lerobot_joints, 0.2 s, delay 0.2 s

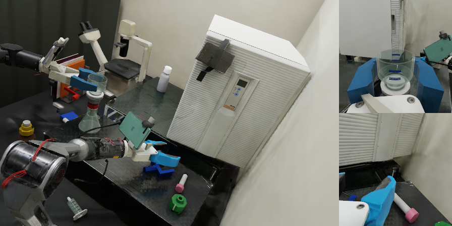R joints 13 77 -36 70 -56 78, 405 -416 232, 78 -60 -18, -58 -80 17, 60. L joints -15 93 -81 89 -47 54, 407 -77 356, 40 -91 -4, -91 -40 0, 63. Camera -253 -536 786, 83 21 -51, 40 -87 29
{"right_j1.pos": 12.7, "right_j2.pos": 76.5, "right_j3.pos": -36.2, "right_j4.pos": 70.1, "right_j5.pos": -55.5, "right_j6.pos": 78.0, "right_grip.pos": 50, "left_j1.pos": -15.4, "left_j2.pos": 92.6, "left_j3.pos": -80.7, "left_j4.pos": 89.2, "left_j5.pos": -47.2, "left_j6.pos": 54.2, "left_grip.pos": 53}

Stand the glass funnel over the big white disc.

{"right_j1.pos": 12.7, "right_j2.pos": 76.5, "right_j3.pos": -36.2, "right_j4.pos": 70.1, "right_j5.pos": -55.5, "right_j6.pos": 78.0, "right_grip.pos": 50, "left_j1.pos": -15.4, "left_j2.pos": 92.7, "left_j3.pos": -79.1, "left_j4.pos": 87.1, "left_j5.pos": -47.4, "left_j6.pos": 56.8, "left_grip.pos": 19}
